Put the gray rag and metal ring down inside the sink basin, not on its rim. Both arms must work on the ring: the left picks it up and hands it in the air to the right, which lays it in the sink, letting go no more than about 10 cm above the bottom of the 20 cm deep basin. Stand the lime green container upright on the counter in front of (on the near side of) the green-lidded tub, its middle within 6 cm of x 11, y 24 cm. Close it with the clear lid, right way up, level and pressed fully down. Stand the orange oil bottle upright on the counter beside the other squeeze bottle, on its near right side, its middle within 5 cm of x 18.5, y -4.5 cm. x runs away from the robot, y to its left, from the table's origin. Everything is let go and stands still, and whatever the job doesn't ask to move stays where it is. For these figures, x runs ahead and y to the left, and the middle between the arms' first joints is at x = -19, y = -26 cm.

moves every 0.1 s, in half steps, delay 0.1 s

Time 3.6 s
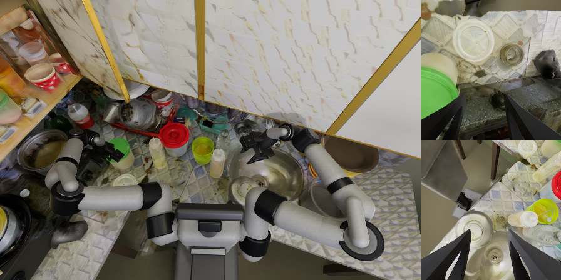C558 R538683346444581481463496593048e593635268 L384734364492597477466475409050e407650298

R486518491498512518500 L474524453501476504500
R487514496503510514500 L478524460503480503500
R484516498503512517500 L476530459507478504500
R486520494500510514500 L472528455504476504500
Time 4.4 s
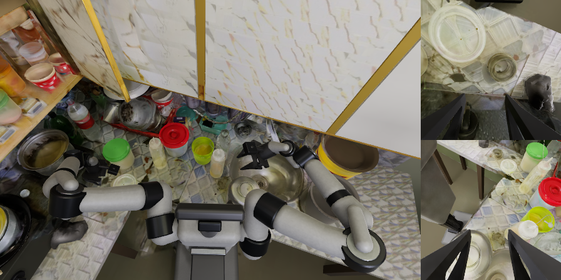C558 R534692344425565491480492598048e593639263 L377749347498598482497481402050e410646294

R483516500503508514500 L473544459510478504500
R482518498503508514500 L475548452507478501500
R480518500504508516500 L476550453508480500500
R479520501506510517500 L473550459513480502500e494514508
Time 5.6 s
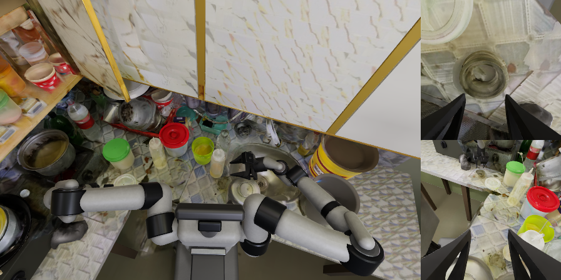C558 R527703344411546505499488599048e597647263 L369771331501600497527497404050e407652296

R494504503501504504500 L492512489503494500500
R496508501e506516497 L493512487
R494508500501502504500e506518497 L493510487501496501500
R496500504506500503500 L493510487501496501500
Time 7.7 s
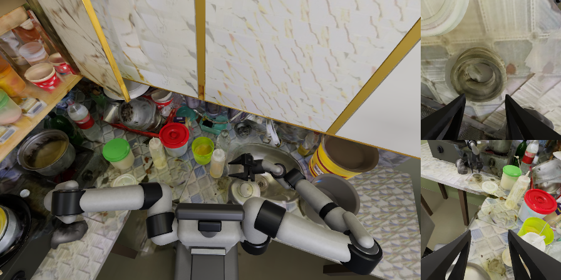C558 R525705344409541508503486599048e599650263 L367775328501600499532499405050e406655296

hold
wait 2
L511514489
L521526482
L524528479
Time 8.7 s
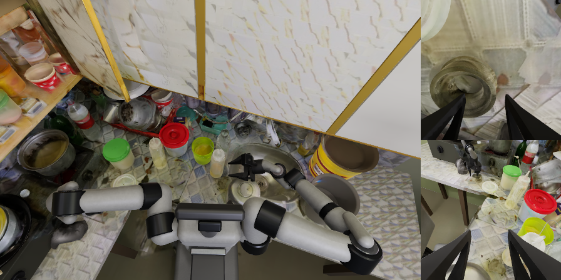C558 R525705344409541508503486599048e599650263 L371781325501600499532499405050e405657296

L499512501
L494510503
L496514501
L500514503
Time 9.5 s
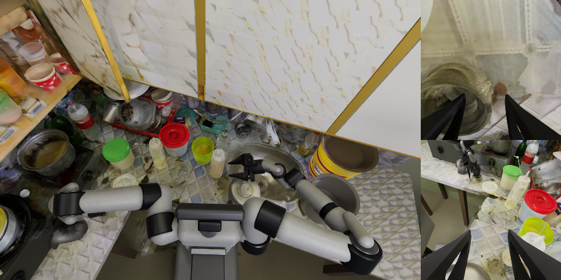C558 R525705344409541508503486599048e599650263 L371786323502600499533498405049e404661296

L497498506501500501488
L497498506501500501488
L497498506501500501488
L497498503501502501488
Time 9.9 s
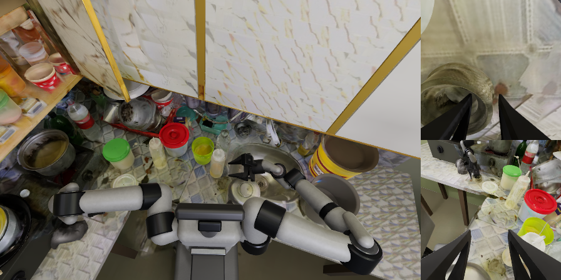C558 R525705344409541508503486599048e599650263 L371786324502600499533499405032e403661296

L497498503501502501488
L499498504500500500488
L499498504500500500488
L497498503499500501494
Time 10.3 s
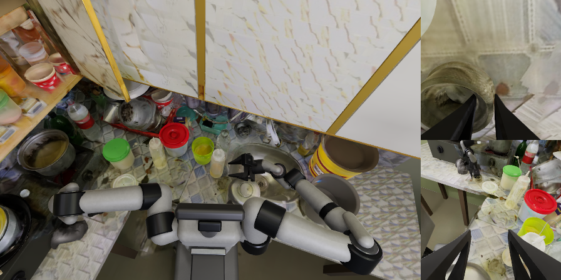C558 R525705344409541508503486599048e599650263 L371786324501600500532500405023e403661296

L500498503500500500494
L500498503500500500494
L500498503500502500504
L499498504
hold
L501454504
L506408506
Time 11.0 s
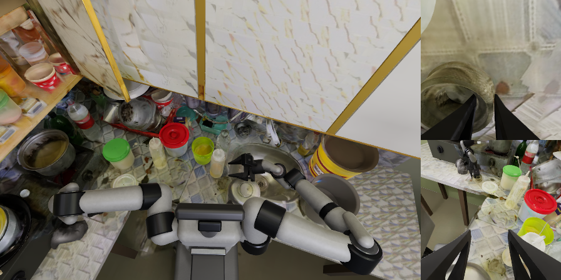C558 R525705344409541508503486599048e599650263 L371786324501600500532499405023e404659296

L518382524504498493500
L525388534509496489500
L553414543510494476500
L575432547513492468500
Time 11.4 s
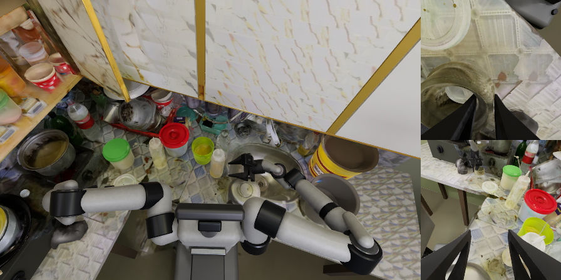C558 R525705344409541508503486599048e599650263 L375767328508600503534500406023e410648293

L569446547513494470500
L560452542512496475500
L555456539509496477500
L556456537510494476500e513484496
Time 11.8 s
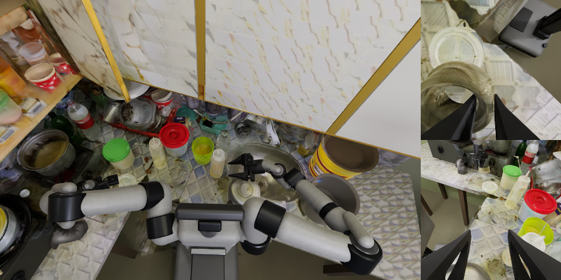C558 R525705344409541508503486599048e599650263 L389757337528595512539500408023e413643290

L558456539510496476500e511484497
L555458536509496477500
L559460537509496477500
L560456539510496476500
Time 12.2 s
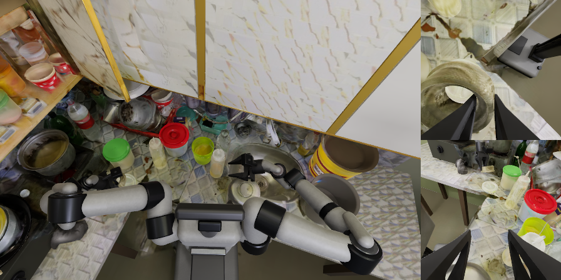C558 R525705344409541508503486599048e599650263 L400751343543588519544498410023e414641289

L558458533510498476500
L561460527511498477500
L569462522512496475500
L565466518510496476500
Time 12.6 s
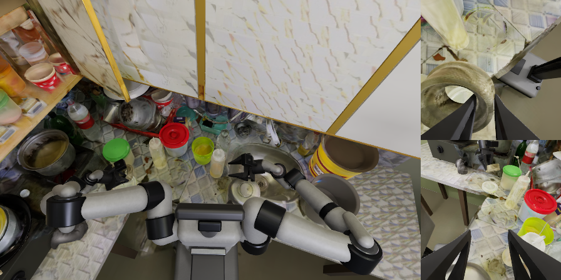C558 R525705344409541508503486599048e599650263 L411743350556579527547497412023e415640286

L561466513510500476500
L569468508512506475500
L564474505509506477500
L566476502510510476500
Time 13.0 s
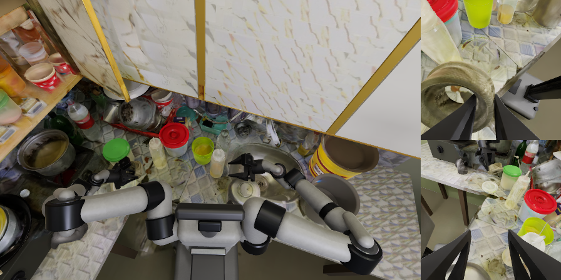C558 R525705344409541508503486599048e599650263 L423738352567567532547495412023e415640284

L571474495512512475500
L565478495509512477500e496506507
L565480492509512477500e496506510
L568486484510512476500
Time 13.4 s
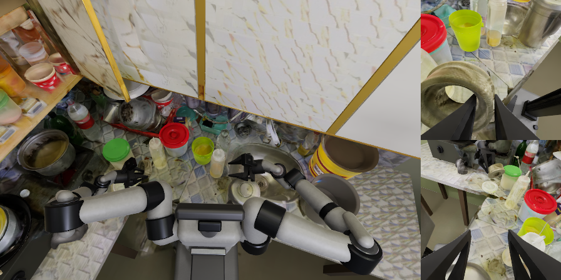C558 R525705344409541508503486599048e599650263 L436734351579553531540494409023e414642284

L565486481509512477500
L567490477509514477500
L571486475510514476500
L571488475507512476500
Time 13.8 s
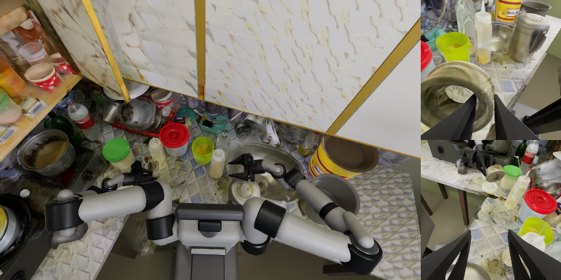C558 R525705344409541508503486599048e599650263 L448731347588538528532495406023e412645285

L571488475507512476500
L569488477510512476500
L569488477510512476500
L569486477510512476500
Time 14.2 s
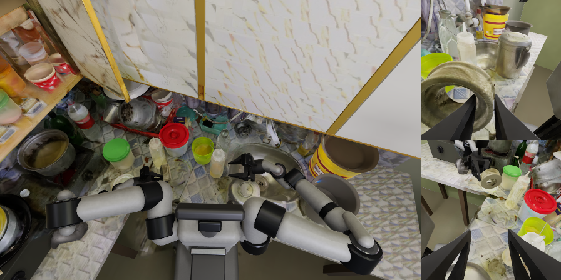C558 R525705344409541508503486599048e599650263 L461730342595522522524495403023e409650287

L572484477510512476500
L567484479509512477500
L568480481509512475500
L571478481510512473500
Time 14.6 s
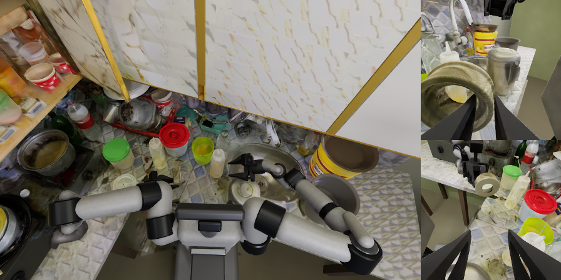C558 R525705344409541508503486599048e599650263 L474728338598507516516498401023e405658290

L568478481509510475500
L565476484510510476500
L568472484512512475500
L567470485512512475500
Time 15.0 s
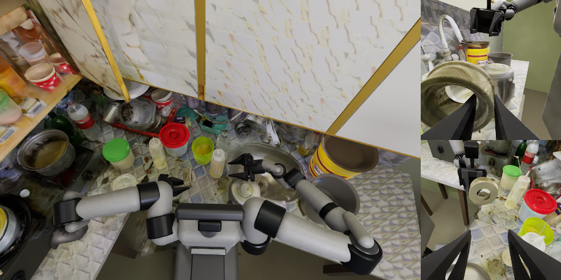C558 R525705344409541508503486599048e599650263 L487724335599490509509502400023e402668292

L565470486509512475500
L565472489509512477500
L562472489510510479500
L540478495507506485500
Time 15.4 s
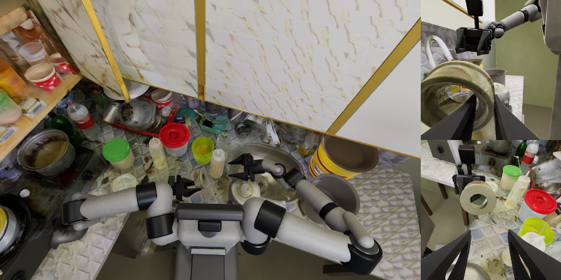C558 R525705344409541508503486599048e599650263 L499719332597474501503507400023e400681296

L531482497506506489500
L531484497507506490500e510526524
L531482497506506489500e513526527
L525482497509506492500
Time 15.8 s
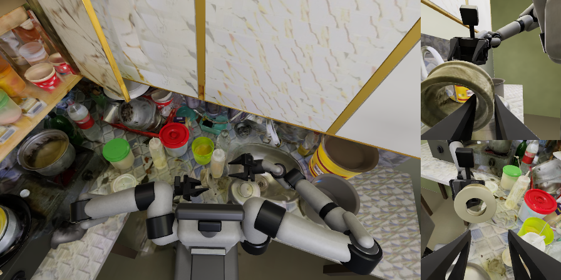C558 R525705344409541508503486599048e599650263 L505716331594466498501508400023e400689298

L518478502509504492500
L516486499506504494500
L514488500506504494500
L514490500504502496500
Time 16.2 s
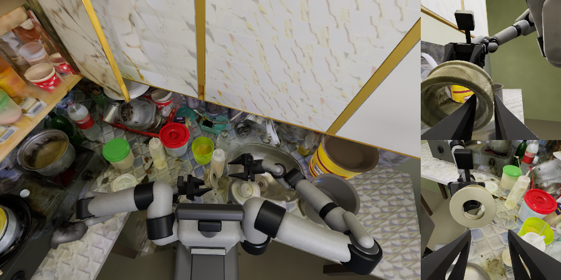C558 R525705344409541508503486599048e599650263 L509714331592461494498511401022e402693302

L513492499504502496500
L511494500504502496500e508504517
L508494500e508500517
L503494500
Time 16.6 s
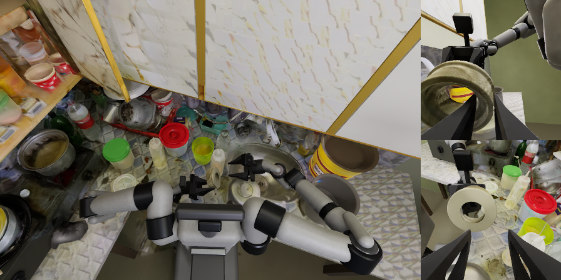C558 R525705344409541508503486599048e599650263 L512714331591459493498512401022e403696304

L500492500
L500494500
L500494500
L500494500
L500494500
L500494500
L500494500
hold
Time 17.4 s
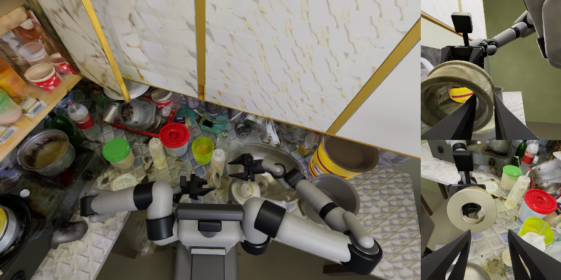C558 R525705344409541508503486599048e599650263 L512713331591459492498513401022e403696305

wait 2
R476508504
R456514507
R449516502
R466512497
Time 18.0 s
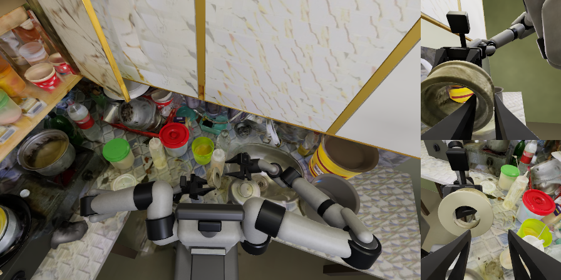C558 R522706346409541510504485599048e600651266 L512713331591459492497513401022e403696305

R476514498
R475518500
R472516497
R482514496
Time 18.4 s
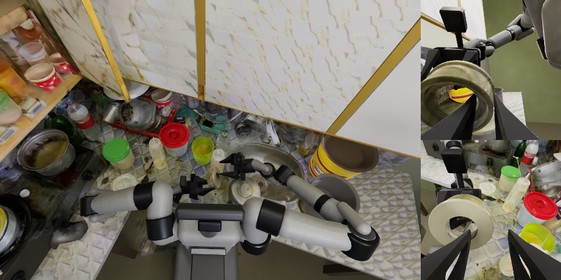C558 R516708347409541509503484599048e602652271 L512713330591459492497513401022e403696305

R486512497
R486512497
R483512494
R483514494
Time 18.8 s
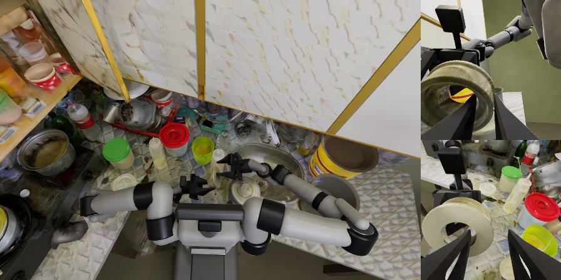C558 R513709347409541509503484599048e602653274 L512713330591459492497513401022e403696305

R483514497e493498515
R487512496e490496513
R494496506503498497494
R496486507506498497494
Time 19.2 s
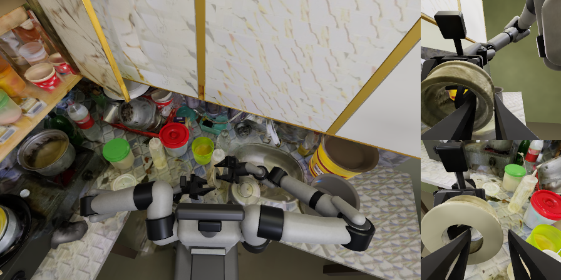C558 R511712346409541508503488599047e602654277 L512713330591459492497513401022e403695305

R499496501500500500488
R500500500500500500488
R500500500500500500488
R501500501500500500488
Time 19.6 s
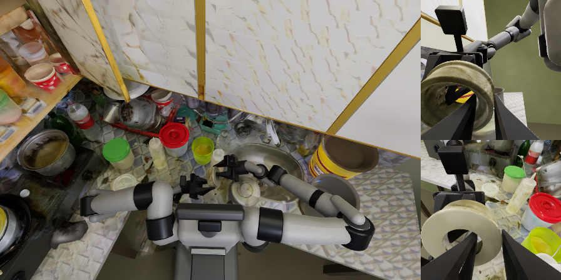C558 R510711346409541507502487599031e602653277 L512713331591459493499513401022e403695305

R501500501500500500488
R501500501500500500494
R501500501500502500494
R501500501500502500494
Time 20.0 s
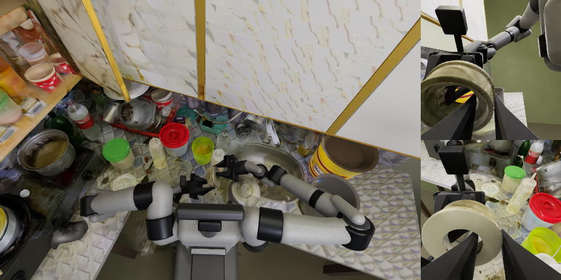C558 R510711346409541507502487599030e602653277 L512713331591459493499513401022e403695305

R500498503500500500504
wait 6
L500502500500502500516
L500502500500502500516
L499502501500500500512
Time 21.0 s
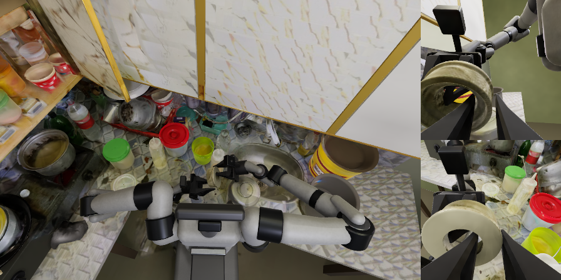C558 R510711346409541507502487599030e602653277 L512713330591459491497514401031e403695305

L499500507
L499500507
L500500506
L499500507
L472512508
L446524511
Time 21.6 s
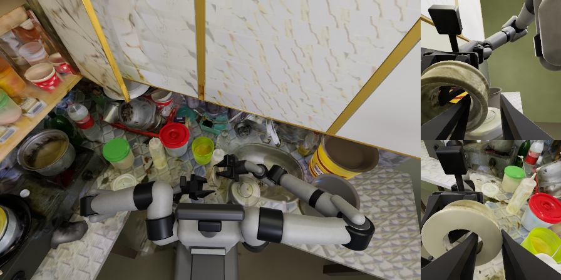C558 R510711346409541507502486599030e602653277 L512713330591459490496514401037e403695305

L439532512
L446542522497498514500
L449548531498500524500
L449552536498500527500
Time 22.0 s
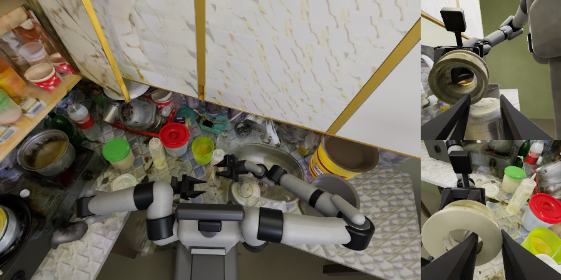C558 R510711346409541507502487599030e602653276 L501719331592462489494514401038e402691302

R531494500500500489500 L449550539500500528500
R559486500499500479500 L449552536498500530500
R574476503500500475500 L449550536500500528500
R568494515499500473500 L447550535498500527500
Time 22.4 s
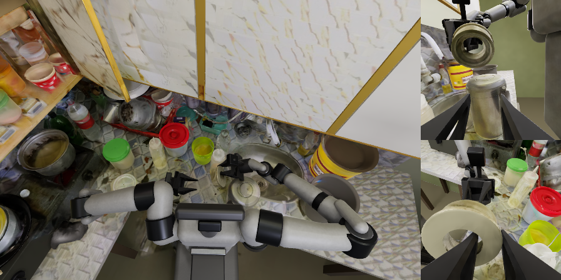C558 R515710346412548506499487599030e601652272 L493727336596477486489513401038e401686301

R565512523500500472500 L447550535500500528500
R559522526499500473500 L449548534498500527500
R552530527499498476500 L450542532500500525500
R545538531497496475500 L449540531498500527500
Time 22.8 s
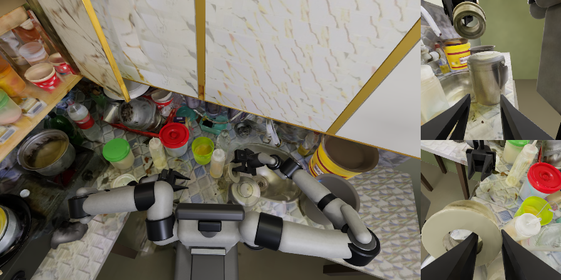C558 R530712351424565507498487599030e600651269 L482738342599497483484511402038e401683301

R545546534496496473500 L445540529498502527500
R527532519496496484500 L463526522500500517500
R528536517496496484500 L464524521500498517500
R538546524496496479500 L457528519498500521500
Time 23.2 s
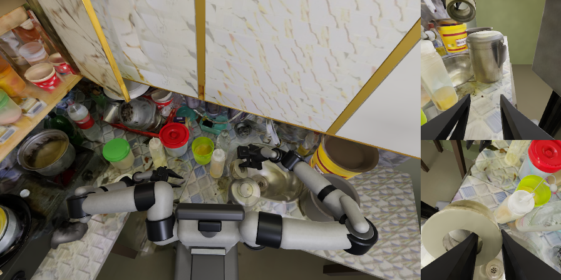C558 R538717358435575506495487599030e601651275 L474745346597511481480509402038e401681301

R548554534495498474500 L443534525501500527500
R528538517493498484500 L459524521501498518500
R525542514493496484500 L460522517500498517500
R535552519496496479500 L452528517500498523500
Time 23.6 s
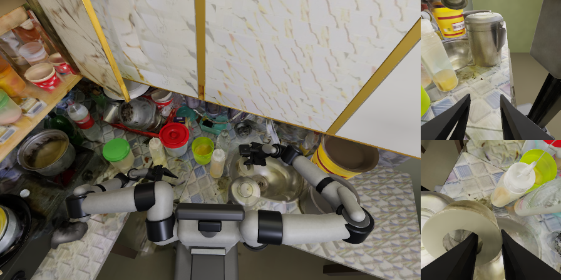C558 R545724364445583506493489599030e601651281 L467749348595523479477507403038e401680301

R544566524495498474500e495502547 L439532524500496528500
R523544511494498486500 L460518517500496517500
R518542510497498483500 L462514515500494517500
R524544519502496476500 L449522514500492523500
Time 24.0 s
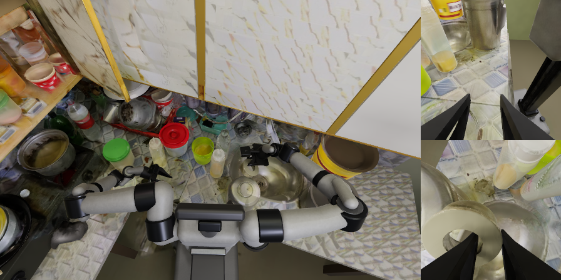C558 R553734367456590501491494599030e601652288 L459754351591536479476503403038e401678301

R532564519499496473500 L435526519501488527500e494484486
R520546506496498484500 L455514519503488517500
R516554502494500486500 L460516505498490516500
R521568502496498479500 L455526497496490518500
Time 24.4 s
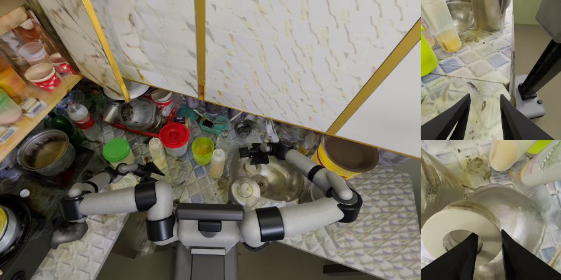C558 R558742372472596503488493599030e600653295 L449757354585550483479502402038e401675299

R527584502495498474500 L441526505498488524500
R514560494494498486500e507528530 L455516508500490517500
R516556499496498484500e507530530 L453510510500490517500
R524566499495498480500 L446512511501490521500
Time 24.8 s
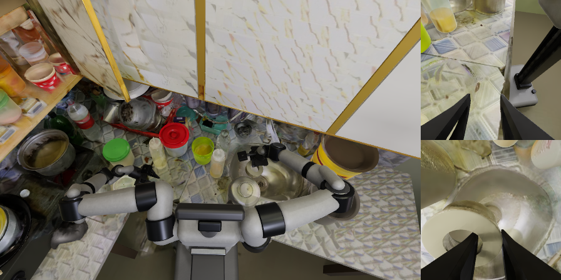C558 R562753375485599503486495599030e599656302 L441762353579559485483498402038e401673298

R531584495493498476500 L432514511501488527500
R513560493494498486500 L452508511501490518500
R516554496496498493500 L453504510503490517500
R528562500499500496500 L445508509504490521500
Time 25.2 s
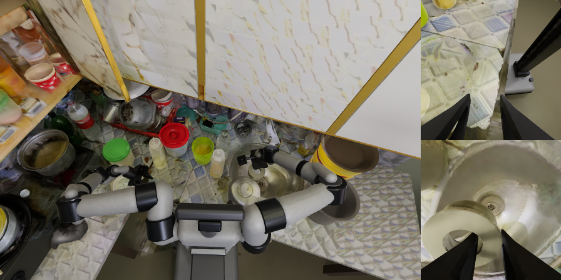C558 R568763375498600501485498599030e599661309 L432764353571569487487495401038e401670296

R537578500500500494500 L431510509503488525500
R516558493e510538513 L450504509501490518500
R516556493499498501500e511538509 L452504511503490517500
R527562496 L443508511504490521500
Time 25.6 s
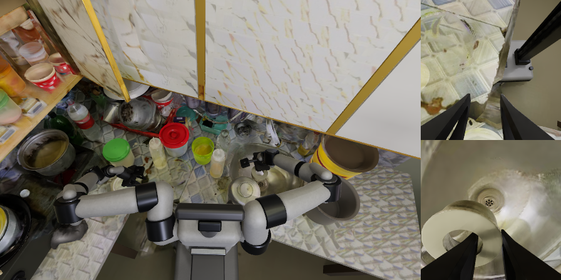C558 R573773378501600504485496599030e599667312 L423767353562578490492494401038e401668295

R545576495500502500500 L432508508503488525500
R528558492 L449504508503490520500
R516552496 L452502511504492518500
R520558503503496503500 L446506511504492521500
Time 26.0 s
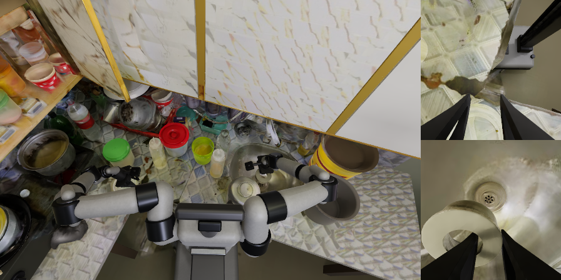C558 R581784379502600505487495599030e600673314 L414769353551586493497493400038e402666294

R537574500 L433506509503488525500
R523558486 L450502509504490518500
R517556492499498501500e506544503 L450502509504492518540
R518558504e506550506 L442506509503492523540
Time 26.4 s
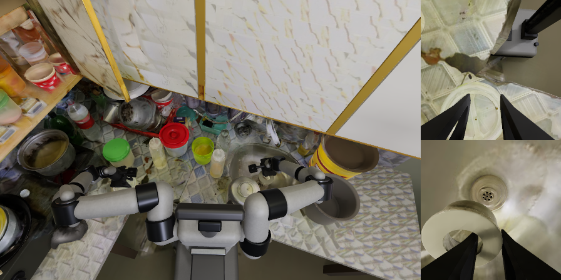C558 R587793381502600508486493599030e600679316 L405771353539592495501494400044e402665294

R537578495501500501500 L429506508503490525539
R527566476 L449502508504490518519
R521560485 L448502507504490518508
R517560503501496504500 L441506505504492521500
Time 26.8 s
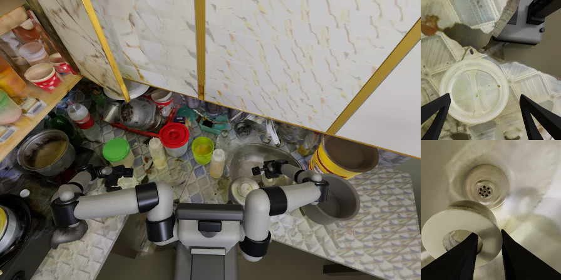C558 R594803382502599510486490599030e601688318 L395772354527596496506494400088e402664293

R530574502503498500500 L431508507504490524500
R519560482 L450504507503492517500
R506562483497500503500 L450508504501492518500
R504560499 L445510504503492523500
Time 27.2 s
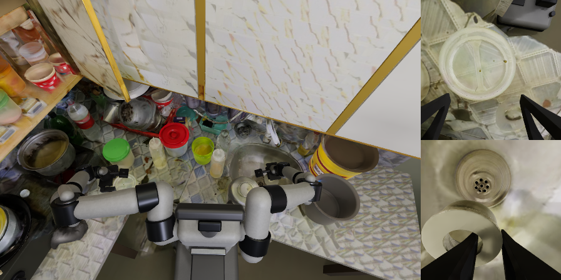C558 R600812384502599513486488598030e599696320 L385773354513599498511496401089e402664293

R510564493501498501500 L446510505504492521500
R503558480e493548496 L462508507503494514500
R493548482e494542494 L479506507503496509500
R492542483 L493502507
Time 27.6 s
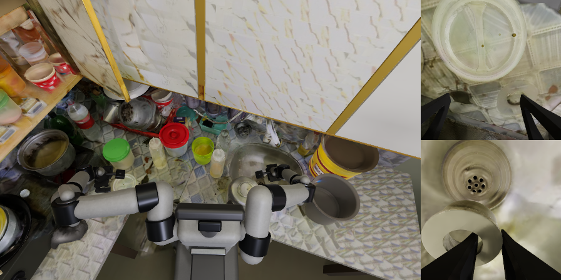C558 R603820386502599516485484598030e596704322 L376775354502600498515498401089e402665294

R492540480 L497502506
R492536483497500503500 L496502504
R490528487 L496502504
R492526486 L496502504
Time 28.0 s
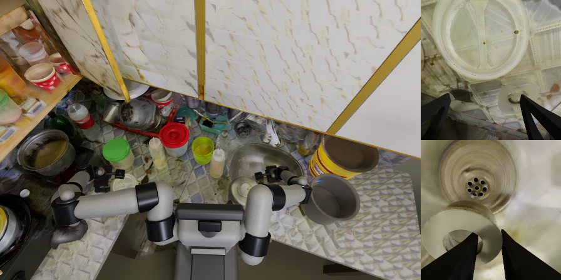C558 R603825386502599516486485598030e595708322 L376775354501600498515498401089e402665294

R494526486 L496502504
R493526487
R492526486499498501500
R489520486
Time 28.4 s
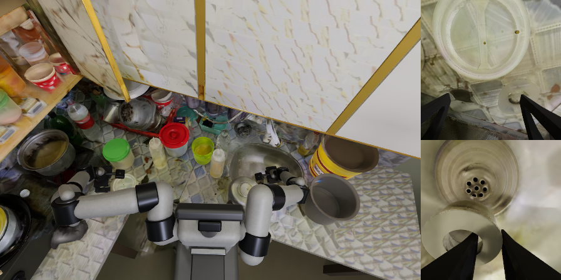C558 R604828386502599516486484598030e593710323 L376775354501600499515499401089e402665294

R492516486
R493512487
R493510487
R492512486
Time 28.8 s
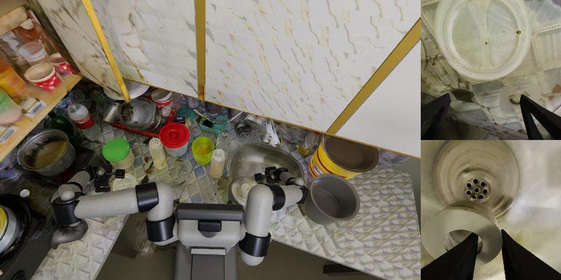C558 R603829386501599516485484598030e593711323 L375775355501600499515499401089e402666294

R493512487
R494512486
R492512486
R493512487
R493512487
R492512486
R492512486
R493510487
R494512486
R493512484
R492510486
R493512487
R496510487
R493510487
R492512486
R494512486
R494510486
R492512486
R492512486
R494512486
R494512486497500500515 L499530504500502500500
R492512486497498500515 L496560507500506500500
R494510486497498500511 L504554501497506497500
R492480486 L520538497499504496500
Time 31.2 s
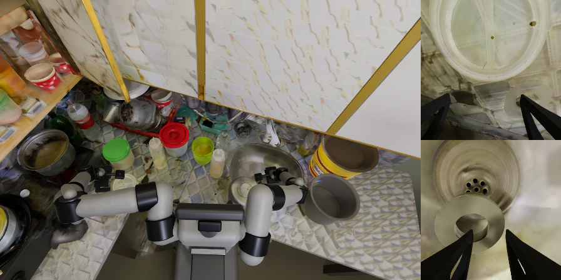C558 R603829386502599516486484598043e593710323 L374781356499600500515500401089e401669296

R489450486 L517526503
R497426494 L517528503
R504416504499502496500 L534524500
R485426493494502497500 L547512499
